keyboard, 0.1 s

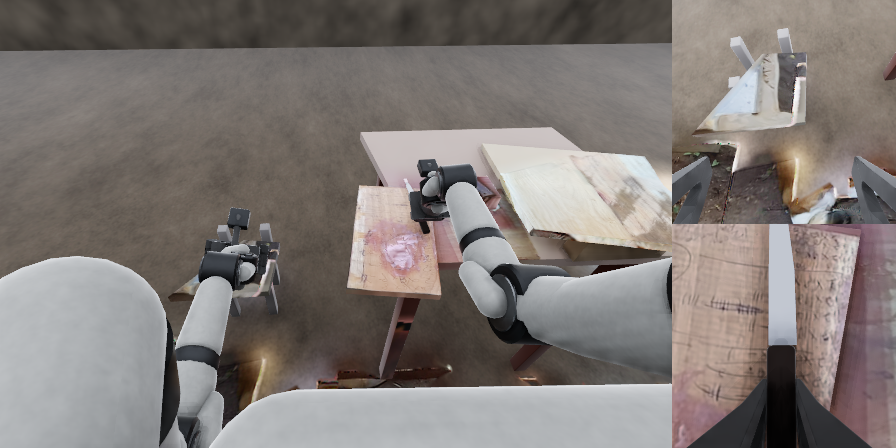R 222 585 611, -5 84 54, 100 1 9, 17. L -226 632 513, -12 69 72, 99 17 0, 89. Base. Camera 629, 1 72 70, 100 -1 0

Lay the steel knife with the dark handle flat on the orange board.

R> a1 x17
